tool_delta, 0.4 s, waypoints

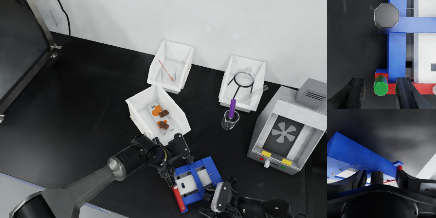R 142 734 123, -64 72 27, -40 0 -92, 47. L 26 720 234, 32 94 12, 34 0 -94, 29. Camera 790, 0 84 54, 100 -1 0

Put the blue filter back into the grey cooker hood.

R492494493503498502501 L500500496500500500501
